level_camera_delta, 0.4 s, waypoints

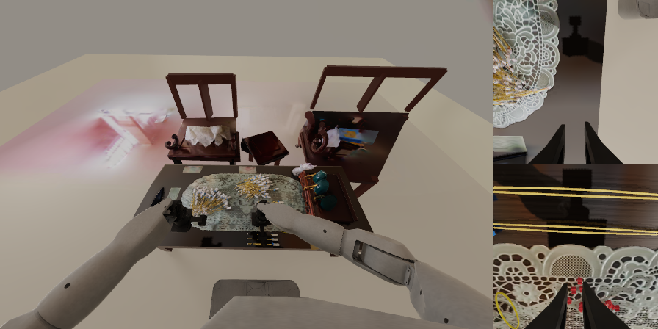R 81 888 278, 1 100 0, -100 1 1, 14. L -277 740 220, 0 100 -1, -3 -1 -100, 17. Base. Camera 914, 0 78 63, 100 0 0

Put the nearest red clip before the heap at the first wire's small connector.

R498502500500500500499 L500500500500500500501 B500500500
